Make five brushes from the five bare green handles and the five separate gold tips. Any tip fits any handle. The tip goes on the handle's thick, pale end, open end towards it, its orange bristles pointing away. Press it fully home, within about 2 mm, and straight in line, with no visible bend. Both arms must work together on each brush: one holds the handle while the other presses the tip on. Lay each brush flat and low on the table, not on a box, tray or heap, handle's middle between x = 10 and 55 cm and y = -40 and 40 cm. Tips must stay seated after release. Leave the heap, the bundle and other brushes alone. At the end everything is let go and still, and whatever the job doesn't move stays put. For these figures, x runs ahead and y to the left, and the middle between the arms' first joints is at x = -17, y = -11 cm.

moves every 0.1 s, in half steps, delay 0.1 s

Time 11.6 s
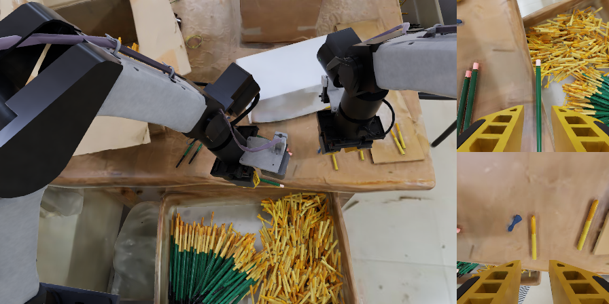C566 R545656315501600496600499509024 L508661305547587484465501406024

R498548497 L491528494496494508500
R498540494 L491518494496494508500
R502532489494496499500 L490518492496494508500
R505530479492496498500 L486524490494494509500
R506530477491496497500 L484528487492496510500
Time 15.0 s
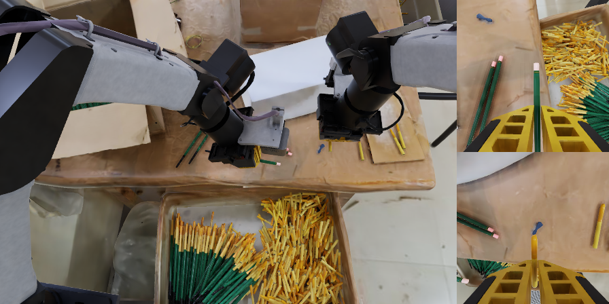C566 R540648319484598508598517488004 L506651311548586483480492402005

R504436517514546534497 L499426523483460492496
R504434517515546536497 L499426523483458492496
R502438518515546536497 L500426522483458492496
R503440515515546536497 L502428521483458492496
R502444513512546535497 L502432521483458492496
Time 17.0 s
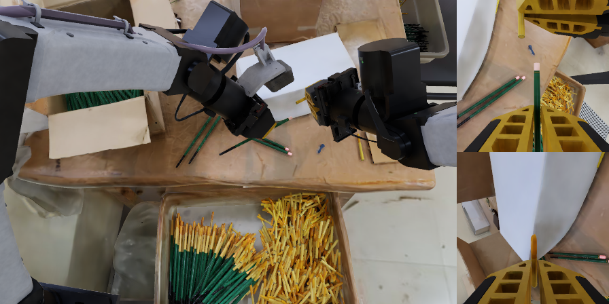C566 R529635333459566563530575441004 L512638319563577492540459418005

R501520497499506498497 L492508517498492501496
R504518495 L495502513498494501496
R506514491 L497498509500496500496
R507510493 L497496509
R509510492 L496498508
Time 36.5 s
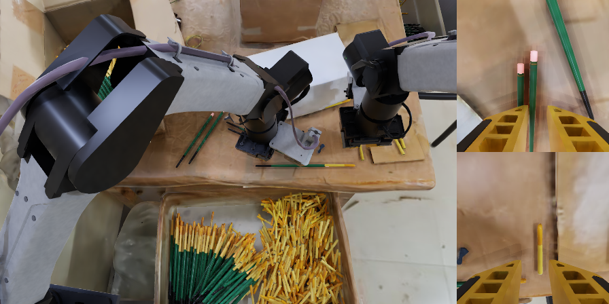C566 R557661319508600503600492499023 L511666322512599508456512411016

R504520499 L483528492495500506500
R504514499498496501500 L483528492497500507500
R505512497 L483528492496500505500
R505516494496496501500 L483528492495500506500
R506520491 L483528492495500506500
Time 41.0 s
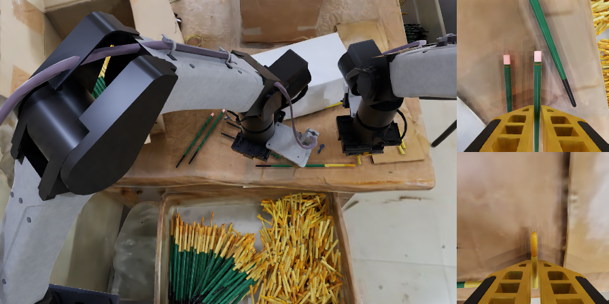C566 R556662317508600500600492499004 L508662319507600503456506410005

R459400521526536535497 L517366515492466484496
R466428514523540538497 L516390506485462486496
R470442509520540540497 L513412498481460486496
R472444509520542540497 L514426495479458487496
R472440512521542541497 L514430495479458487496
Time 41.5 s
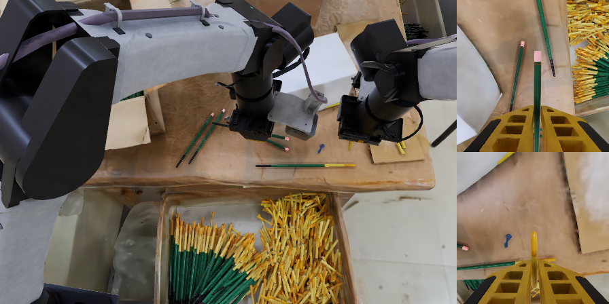C566 R549651319492598516597511478004 L507643319509600495474498403005

R474440515521542541497 L515436497479458487496
R477440516519542543497 L514442495479456487496
R478444515518542541497 L511452495479456490496
R481444515518542541497 L511460495477456491496
R481444515518540541497 L514466495477458491496
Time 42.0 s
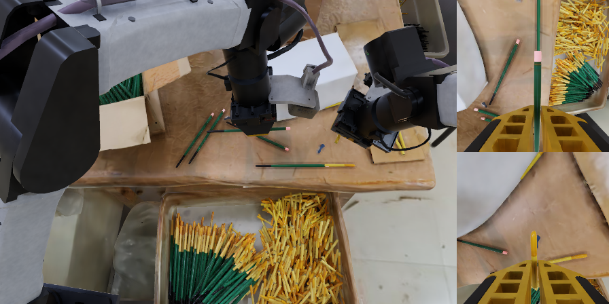C566 R544646321478592532584535458004 L507636317512598484499484401005

R478444515518540541497 L512474497476458492496
R477446516520540540497 L512484497474458494496
R477446516519540538497 L512492497472458495496
R474448515517538539497 L513508501472458495496
R472448516517538539497 L511524502469458494496
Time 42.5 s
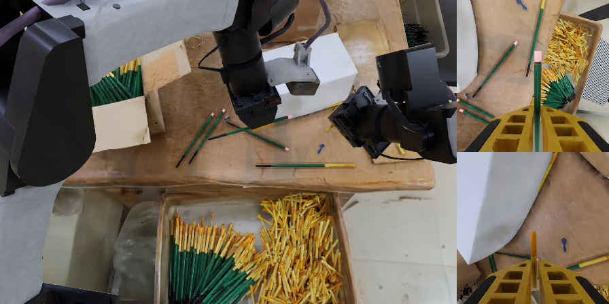C566 R541642324470581551561557445004 L508631317520595476522472407005

R472458519516540538497 L513540508471462496496
R473470521514542534497 L515548512473466496496
R474472525511534527497 L517544515483476497496
R479482526505524518497 L515534512488486496496
R484488526503518512497 L515522512492492496496
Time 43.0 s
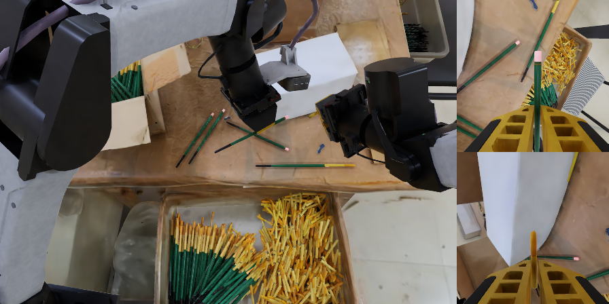C566 R534638327467568565535573442004 L508638318526591468540460418005

R486484529506512508497 L512516511495496496496
R482476534507508507497 L510514508497496495496
R481472537509504506497 L509510506
R480472538511502505497 L505510504
R486476529508502502497 L503506501497498499496
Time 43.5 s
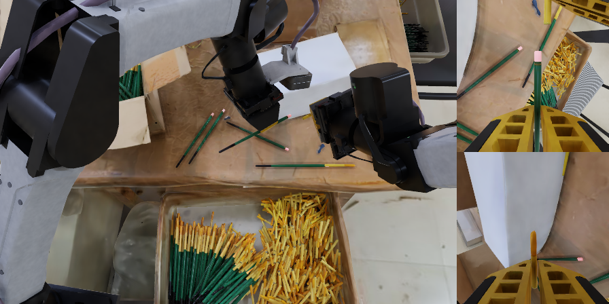C566 R531641328469569565529572438004 L510639319527591468541459418005

R491478523507500500497 L502504499
R495478521508500502497 L502502499
R495476521508500502497
R495478521508500502497
R495478521507500503497
R495478521506500501497
R495476521507500503497
R495476521508500502497
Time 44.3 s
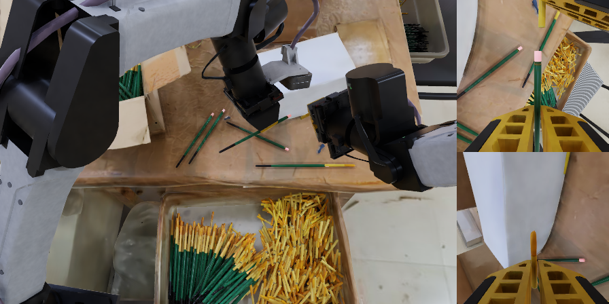C566 R531641328469569566530572438004 L510639319527591468541459419005

R495476521508500502497
R495476521507500500497
R495476521506500501497
R495476521507500503497
R495476521507500503497
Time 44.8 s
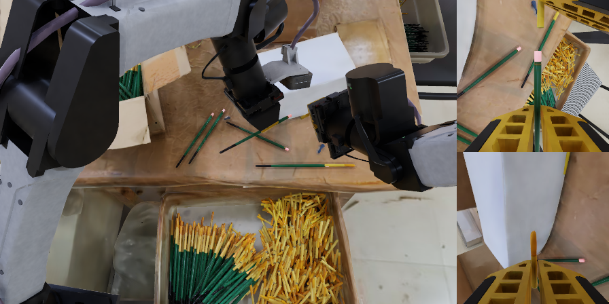C566 R531641328469569566530572438004 L510639319528590467541458419005

R494476519507500503497
R494476519508500502497
R495476521508500502497
R494476519507500503497
R494476519507500503497
R494476519507500503497
R494476519508500502497
R494476519508500502497
R494476519507500503497
R494476519507500503497
R494476519507500503497
R494476519507500503497
R494476519507500503497
R494476519507500503497
R494476519509500503497 L501500502
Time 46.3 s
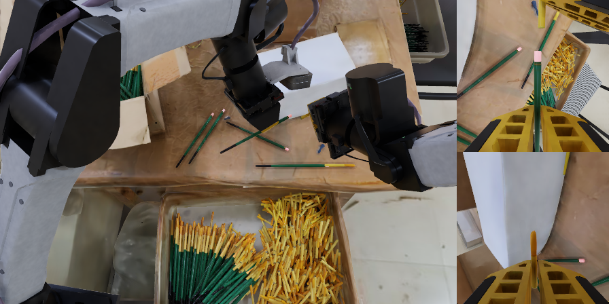C566 R531641329469569566529573438004 L510640319528590467541458419005

R494478516511500505497
R495484511509500503497 L502500503502500499496
R498492504507500503497
hold
R501502497
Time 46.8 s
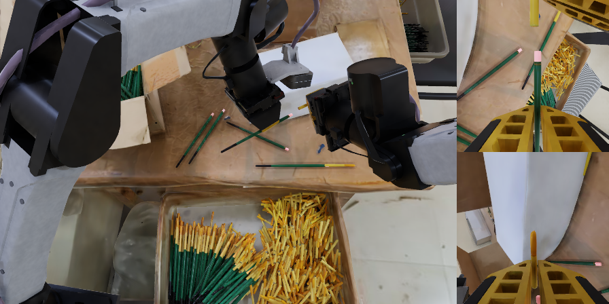C566 R530637332468564570527577442004 L510640320528590468541458419005

R501506494
R501506494
R501506494
R501506494
R501506494
R503506493
R503506493
R503508493
R503508493
R503508493
R503508493
R503508493
R503506493
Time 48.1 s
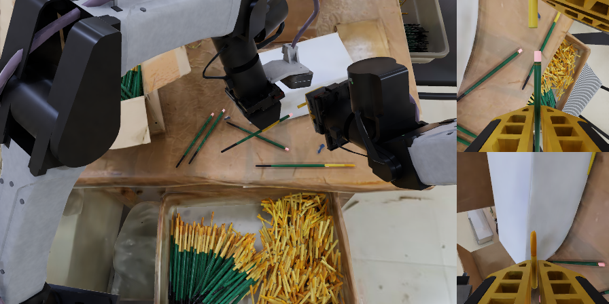C566 R529637332468563570527578443004 L511640320528590468541458419005

R502506496
R502502499
R502502499
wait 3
R499504496
R497504495
R492504491500498500497
R487502492500496500497
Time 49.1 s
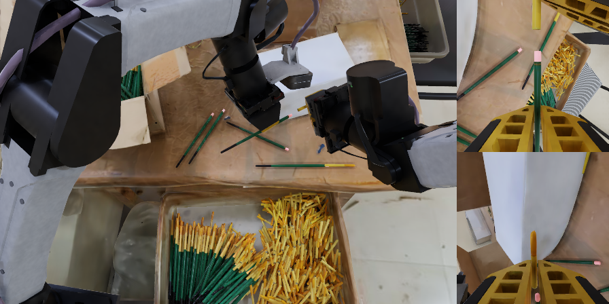C566 R529638331468564570528577443004 L510640320528590468541458419005

R488502493
R487500495500496500497
R483500492
R484500494500494500497
R484498494
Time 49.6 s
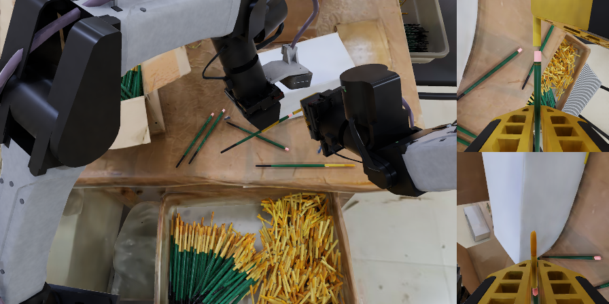C566 R526638329466564569529577443004 L510640320528590467541458419005

R484498494498494501497
R483498492
R480498492499494503497
R476498490499492503497
R476498490499492503497
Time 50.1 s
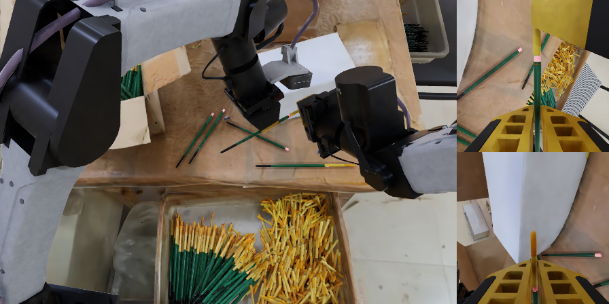C566 R526638329467564569530577444004 L510640320528590467541458419005

R472498487499490503497
R468498485499488503497
R468498485498488504497
R471498486498490504497
R464496483499488506497
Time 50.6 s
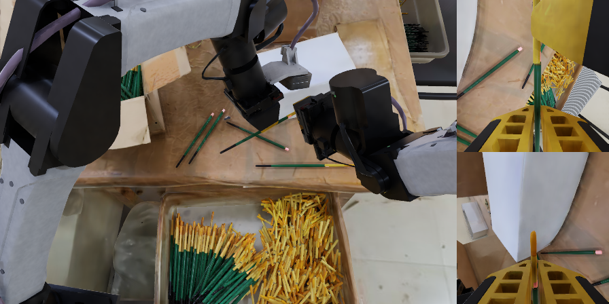C566 R524638328467564569531577444004 L510640319528590467541458419005

R463498481499486506497
R459498479497484507497
R454498475497482507497
R452498475497482507497
R448498473497480507497 L503498501
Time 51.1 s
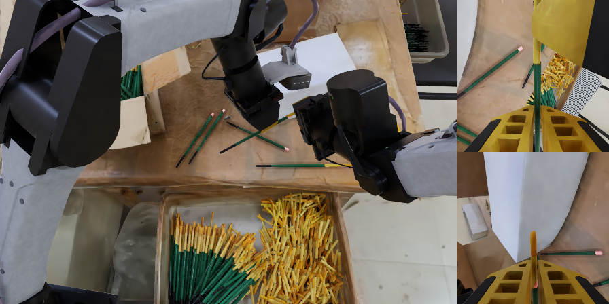C566 R524638328468564570532577445004 L510640319527590467542458419005

R500500500500500500497 L504498502
L504498502
R496500498 L504498502
R493500497 L504498502
R496500498 L504498502
R499500498500500500497 L504498502
R500500500 L504498502
L503498501
hold
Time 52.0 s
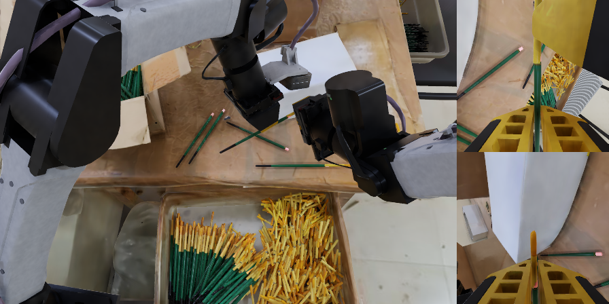C566 R524638328469564571532577445004 L510640320528590468542458419005

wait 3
R499500498500498500520
R497500499500498500520
R499500498500498500513
hold
hold
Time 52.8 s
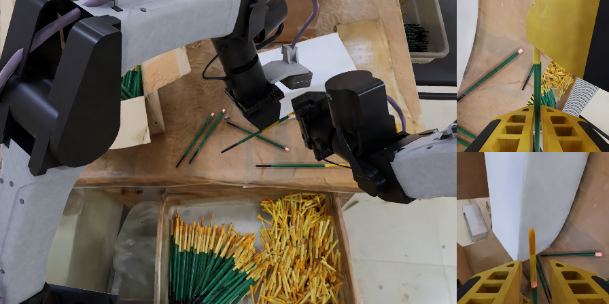C566 R524639328469564571532577444022 L511640320529590468541458419005

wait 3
R514486493499492498500
R532472483498486494500
R555466482494474487500
R576462487493468483500
R579464502495460482500 L495514489511508505496
R569464509496454483500 L491526477517516508496
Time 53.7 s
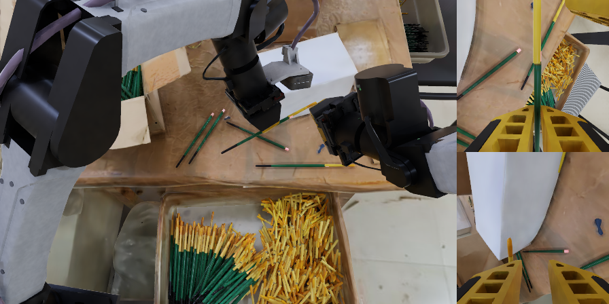C566 R537640321468576557546565440022 L511640320529590468541458419005

R561470519497450485500 L475540466526524514496
R556470532500448486500 L469544458532532515496
R556476537500446486500 L464540464537538516496
R560488534498446482500 L459536475538538517496
R563494532498448482500 L458532485541538518496
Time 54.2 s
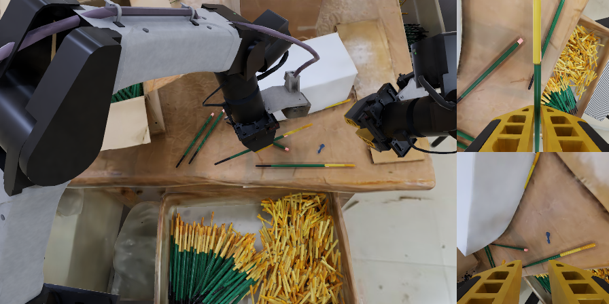C566 R550641320464586536566551445022 L507648315521596481531475408005

R564492534499448481500 L460530491541540518496
R566494537499450481500 L465532495541540521496
R569496538498450479500 L468536500541540521496
R569502538497450478500 L472548502536536521496
R572506535497450478500 L474558501529532521496
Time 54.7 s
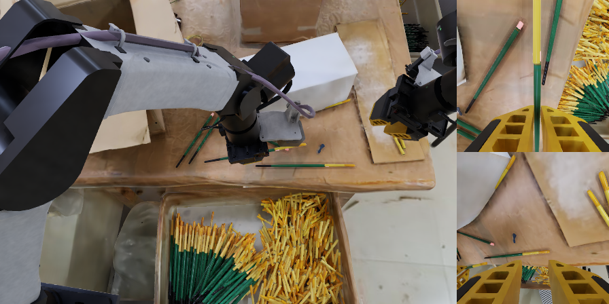C566 R562644321466593513585537462022 L503656314512599503510501401005

R574510534496452476500 L477556501522524519496
R576514530495454475500 L478560496514518517496
R574522527494454473500 L471562486504512519496
R572528524492454474500 L467562476497510521496
R561534519493458476500 L469554475495508518496
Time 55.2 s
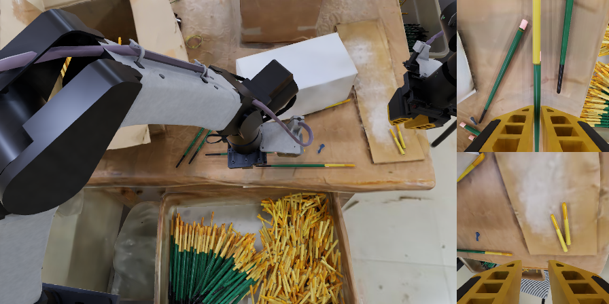C566 R573649324476597495596523486022 L503661317510598515499515401005

R553538517494464477500 L470550474494506516496
R539532515496474483500 L473548475496506515496
R529526514499482488500 L472548473494506516496
R520512508500490493500 L474544476495506513496
R512504504500496493500 L475538478496506512496
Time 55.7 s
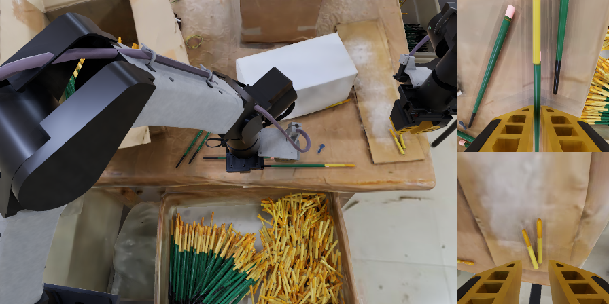C566 R579658324487598485599514504022 L502664316507599513498513401005

R512496507 L478536479496504512514
R511496505 L478534479496504512513
R511496505 L478534479496504512510
R511496505 L478534479495504511500
R511496505 L478534479495504511500
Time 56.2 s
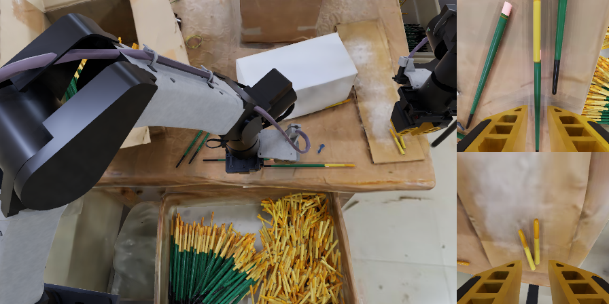C566 R580658324488598485599513505022 L501664316506599513498513401017

R511496505 L478534479496504512500
R509496506 L490510492499502503500
R509496506 L503484505502500496500
R507496507 L503484505
R507496507 L506468508503506498500
R507496507 L507450510504514499500
R507496507 L516438520508530502500
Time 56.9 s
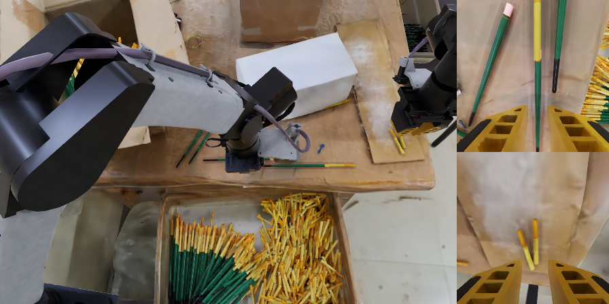C566 R580658324488598485599513505022 L501663316506599513497513401017

R507496507 L527434530511544502500
R507496507 L531450532509552506500
R507496507 L529468529508558512500
R507496507 L535486530508558512506
R507496507 L534508525507558514506
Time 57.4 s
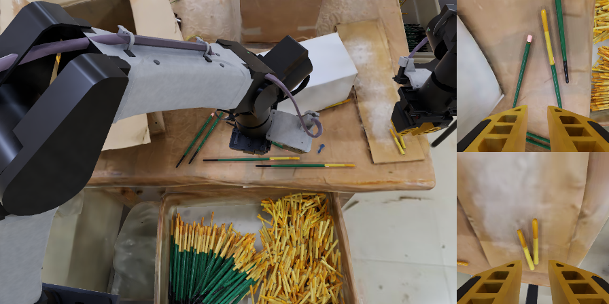C566 R580658324488598485599513505022 L509649322509598516469518407020

R507496507 L515528512504542517500
R506496508 L504548502501528516500
R504496507 L503552498499518513500
R502498503 L506554498500512510500
R502498503 L504546495498510508500
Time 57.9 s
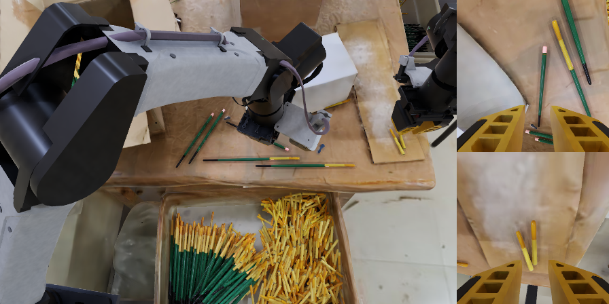C566 R580658324489598485599512506022 L512652326508598516454518413022

L502542496500508507500
R502498503 L502540496500506507500
L502544496500506507500
L501546494500506507500
L501544494500506507500
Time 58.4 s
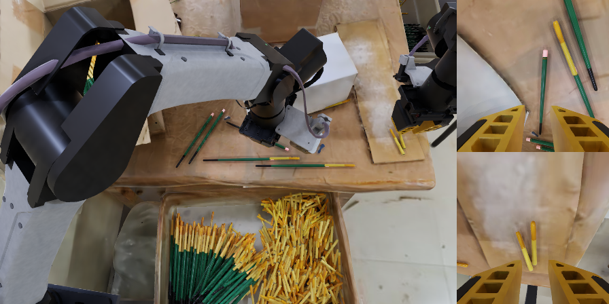C566 R580658325489598486599512506022 L513655326508598516453518413022

L498536494499504506500
L496532493498502504500
L496530493
L494530492497502507500
L493530490497502507500
